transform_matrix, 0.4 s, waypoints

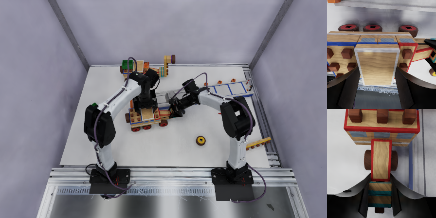R 324 1 74, -17 84 -51, 98 21 2, 31. L 302 123 142, 16 4 -99, 21 -98 -1, 63. Camera -173 15 960, 51 2 -86, 1 -100 -2
right matrix: -0.123 0.977 -0.173 0.324 0.494 0.212 0.843 0.001 0.860 0.018 -0.509 0.074; gripper: 0.031
left matrix: 0.965 0.209 0.157 0.302 0.205 -0.978 0.044 0.123 0.163 -0.010 -0.987 0.142; gripper: 0.063

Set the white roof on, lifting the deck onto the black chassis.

right matrix: -0.119 0.978 -0.173 0.324 0.496 0.209 0.843 0.001 0.860 0.015 -0.510 0.074; gripper: 0.000
left matrix: 0.974 0.213 0.077 0.296 0.206 -0.975 0.082 0.124 0.093 -0.064 -0.994 0.109; gripper: 0.022
